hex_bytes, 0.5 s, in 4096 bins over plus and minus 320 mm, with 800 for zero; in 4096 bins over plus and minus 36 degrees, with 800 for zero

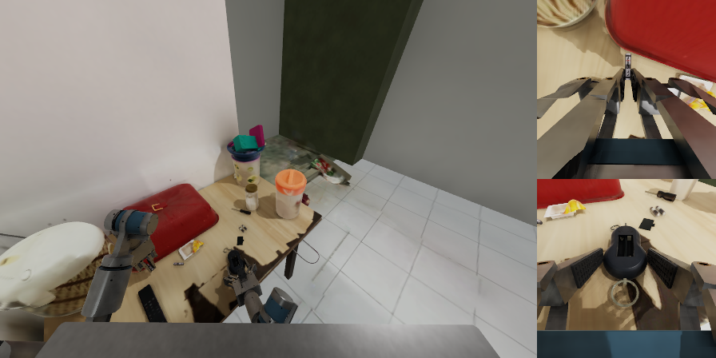R -135 758 366, -36 58 73, 90 1 44, 69. L -479 717 336, -20 97 10, 47 0 88, 9. Base. Camera 777, 0 61 79, 100 0 0

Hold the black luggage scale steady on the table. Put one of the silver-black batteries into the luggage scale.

800800800800800800B418127FE7B37FC7FD7F7FFF800800800
